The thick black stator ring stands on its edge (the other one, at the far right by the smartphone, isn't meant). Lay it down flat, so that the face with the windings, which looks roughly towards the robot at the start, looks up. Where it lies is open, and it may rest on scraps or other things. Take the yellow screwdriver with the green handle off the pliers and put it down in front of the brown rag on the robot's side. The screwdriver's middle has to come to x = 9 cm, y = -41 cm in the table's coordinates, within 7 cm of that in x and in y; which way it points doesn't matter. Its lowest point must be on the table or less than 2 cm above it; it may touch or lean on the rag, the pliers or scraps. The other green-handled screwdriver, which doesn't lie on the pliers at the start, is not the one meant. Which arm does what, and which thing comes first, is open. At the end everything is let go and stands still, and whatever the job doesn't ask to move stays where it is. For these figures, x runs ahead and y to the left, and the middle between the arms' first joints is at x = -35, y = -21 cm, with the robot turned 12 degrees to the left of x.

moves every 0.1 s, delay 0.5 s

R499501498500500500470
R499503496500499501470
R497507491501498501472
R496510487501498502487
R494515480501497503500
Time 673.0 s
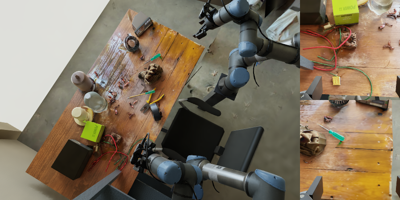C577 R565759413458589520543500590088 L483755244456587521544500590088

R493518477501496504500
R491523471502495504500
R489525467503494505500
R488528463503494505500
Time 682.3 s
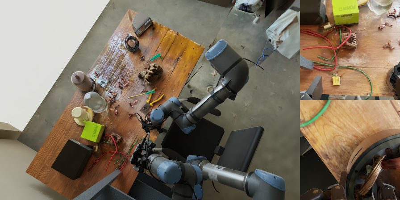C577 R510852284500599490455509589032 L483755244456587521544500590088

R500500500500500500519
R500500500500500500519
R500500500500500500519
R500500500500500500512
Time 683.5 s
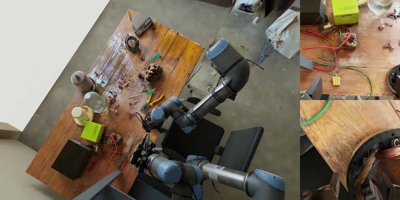C577 R510848284500599490455509589050 L483755244456587521544500590088

R488497577504511499500
R489500579504511499500
R488504581504510499500
R489507580504510499500
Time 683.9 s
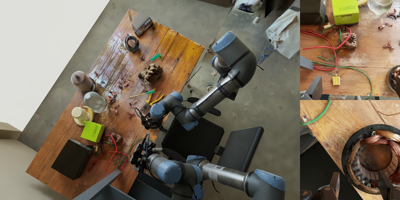C577 R508832292500600491458508591050 L483755244456587521544500590088

R490509572503508499500
R491510563503507499500
R494510543502504500500
R496507529502503500500
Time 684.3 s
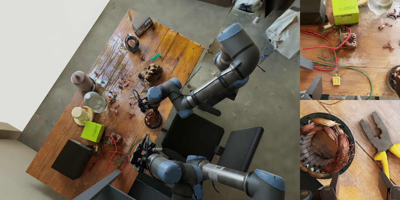C577 R503832323500600496473503596050 L483755244456587521544500590088

R498504512
R500502506
hold
hold
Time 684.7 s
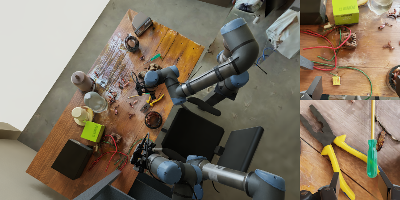C577 R501834343500600499480501598050 L483755244456587521544500590088

hold
R501504500502499500488
R502507500505499501488
R504515499513497502489
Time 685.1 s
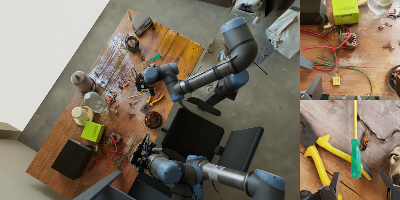C577 R500835346500600500481500598050 L483755244456587521544500590088

R507521499519496503500
R507526499520495504500
R506528501517496503500
R503527502509498502500
R501525502504499500500
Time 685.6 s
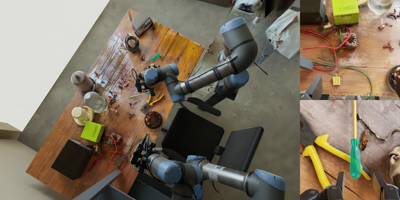C577 R501837346499600506480494598038 L483755244456587521544500590088

R500519502
R500516502
R500509502
R501505501
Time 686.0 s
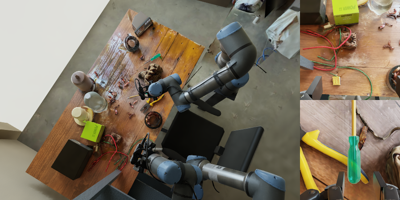C577 R503846346494596528475472593038 L483755244456587521544500590088

hold
hold
hold
hold
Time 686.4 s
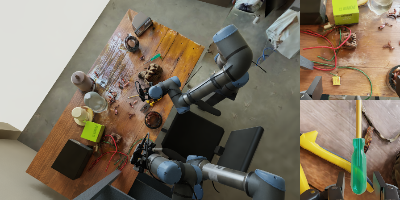C577 R503851347494596528475472593038 L483755244456587521544500590088

R500500500500500500462
R500500500500500500462
R500500500500500500464
R500500500500500500479
R500500500500500500480
R500499500500500500480
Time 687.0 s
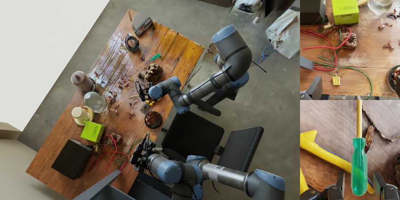C577 R503852347494596528475472593037 L483755244456587521544500590088

R500492499500500500480
R500485498
R504468496498497501490
R508456494495494500490
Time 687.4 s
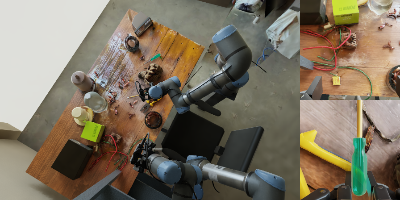C577 R503852347494596528475472593020 L483755244456587521544500590088

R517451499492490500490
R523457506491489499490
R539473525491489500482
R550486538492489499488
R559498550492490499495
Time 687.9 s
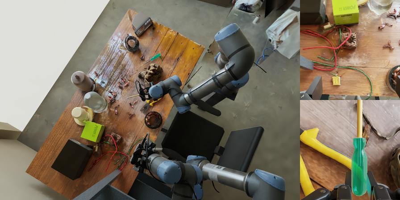C577 R504842346493596525472474592020 L483755244456587521544500590088

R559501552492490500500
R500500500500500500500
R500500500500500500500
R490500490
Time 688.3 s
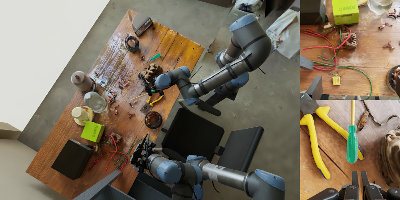C577 R517831352491599514460484590000 L483755244456587521544500590088

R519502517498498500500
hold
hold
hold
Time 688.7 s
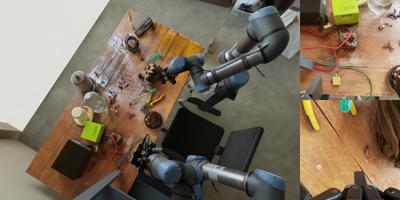C577 R522831357491599510456487589000 L483755244456587521544500590088

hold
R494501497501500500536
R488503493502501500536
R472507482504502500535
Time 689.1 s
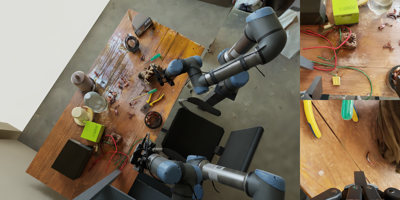C577 R527831361491599508454489588000 L483755244456587521544500590088

R461510474506503500523
R452512468507504500511
R453513469507504501500
R464510477505503501500
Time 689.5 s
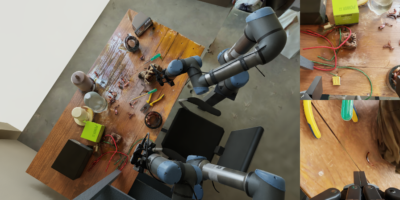C577 R525832360491599509455488588013 L483755244456587521544500590088

R476508484504502500500
R490503494
R496502497
hold
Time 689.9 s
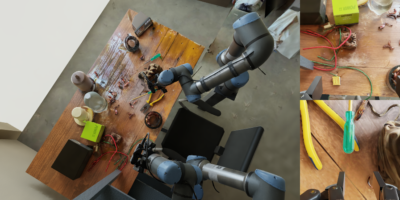C577 R510835350491598517459481589037 L483755244456587521544500590088

hold
R500507501
R500513502501501501500
R499525503503502501500
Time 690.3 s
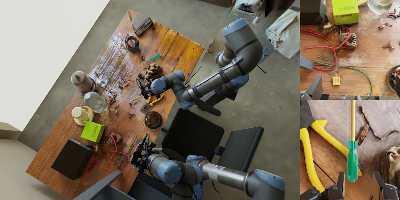C577 R504837346491597521460478589037 L483755244456587521544500590088

R499532504504502501500
R499532503
R500526503
R500518502
R500514502
R500508501
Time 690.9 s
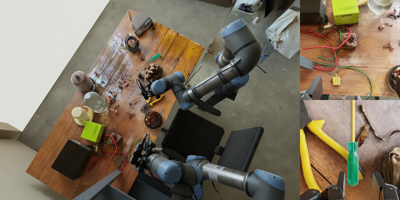C577 R504844347490597523462475589037 L483755244456587521544500590088

R500504501
hold
hold
hold
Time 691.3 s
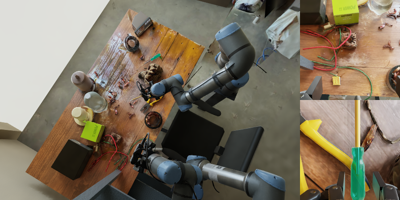C577 R504851348490597524462474589037 L483755244456587521544500590088

R500502501
R500502501
R500502501
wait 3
R500500500500500500464
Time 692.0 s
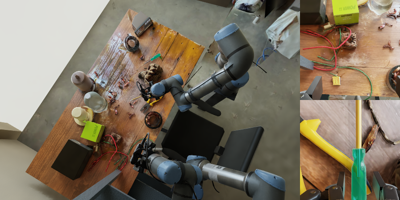C577 R504853348490597524462474589037 L483755244456587521544500590088

R500500500500500500464
R500500500500500500465
R500500500500500500480
R500500500500500500482
R500500500500500500482
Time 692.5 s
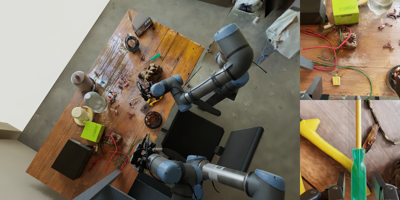C577 R504853348490597524462474589035 L483755244456587521544500590088

R500500500500500500482
hold
R501494499
R501487498
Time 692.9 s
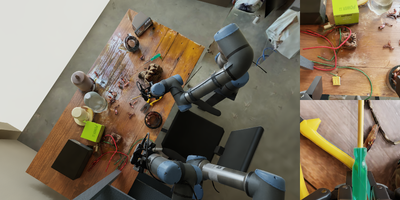C577 R504853348491597524462474589019 L483755244456587521544500590088

R504472496498499500490
R506461494496497500490
R514457497494495499490
R520460501493493498490
R534473517493493498490
R546484531493493498490
R555496545493493498490
R556500548493493498490
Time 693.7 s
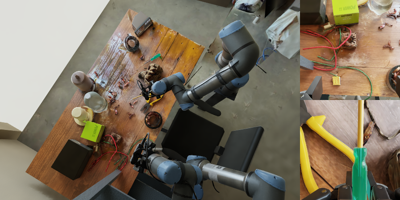C577 R506842347491597520459478589019 L483755244456587521544500590088

R557504551493493498490
R557504551494494498490
R557506550494494498490
R556509548494494498490
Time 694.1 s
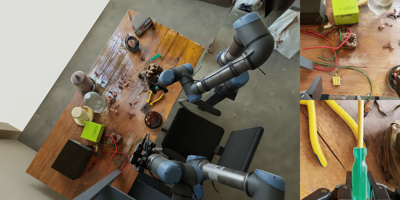C577 R521835356492599511451486586019 L483755244456587521544500590088

R548519541495495499490
R540527535496496499490
R527538522
R519543515
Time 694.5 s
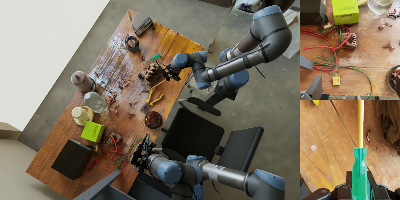C577 R542836375494600503444495583019 L483755244456587521544500590088

R509536506
R506525504
R502514501
R501512501
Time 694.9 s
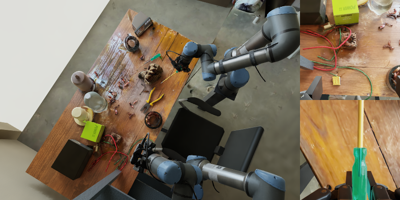C577 R557845388496600497440500580019 L483755244456587521544500590088

R500507500
R500503500
hold
hold
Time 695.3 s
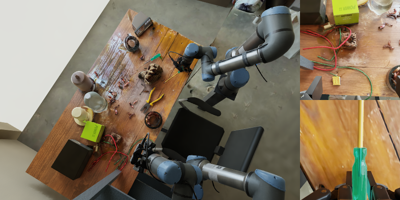C577 R560856390496600497440500580019 L483755244456587521544500590088

hold
R499499500500500501527
R499499500500500501527
R499499500500500500527
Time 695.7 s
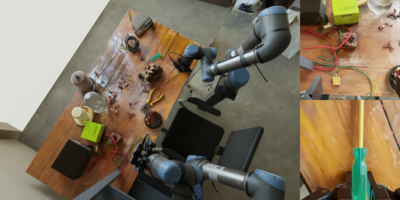C577 R560858390496600497440500580019 L483755244456587521544500590088

R500500500500500500518
R500493500500500500506
R500486500
R500466500
R500453500
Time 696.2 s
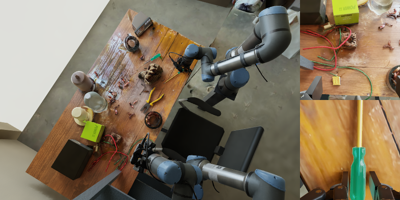C577 R560858390496600497440500580039 L483755244456587521544500590088

R499442500
R500443500
R499456500
R499469500
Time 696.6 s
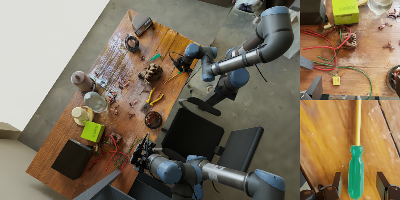C577 R560853390496600497440500580045 L483755244456587521544500590088

R500487500
R499493500
hold
hold
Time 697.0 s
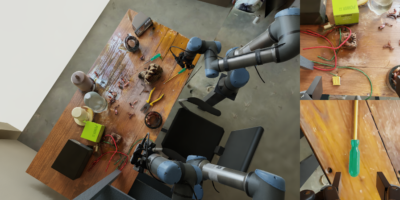C577 R560833390496600497440500580045 L483755244456587521544500590088

hold
hold
hold
hold
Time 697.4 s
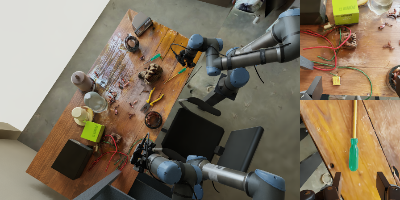C577 R560830390496600497440500580045 L483755244456587521544500590088

hold
hold
hold
hold
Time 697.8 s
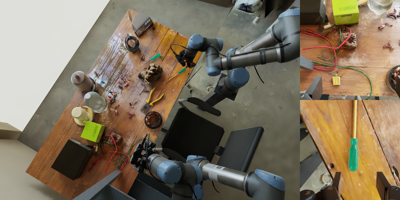C577 R560830390496600497440500580045 L483755244456587521544500590088

hold
hold
hold
hold
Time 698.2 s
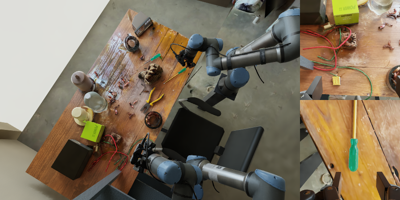C577 R560830390496600497440500580045 L483755244456587521544500590088

done
